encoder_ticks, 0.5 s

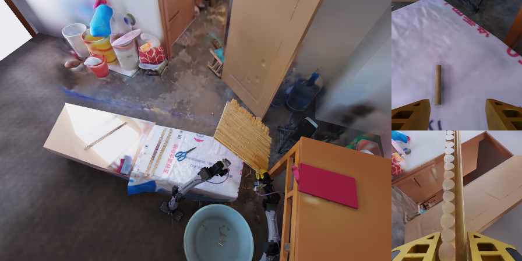R joints 27 117 118 24 -26 -54, 487 -68 520, 52 76 38, 14 -52 84, 17. L joints -29 108 124 -50 -5 -3, 460 157 365, 77 -32 -56, -40 -92 -1, 45. Camera -134 70 1772, 45 28 -85, 52 -85 0
2356,3380,3396,2318,1750,1434,17,1717,3280,3459,1482,1990,2017,45

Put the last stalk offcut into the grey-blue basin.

2356,3380,3396,2318,1750,1434,0,1739,3308,3499,1483,1982,2006,46
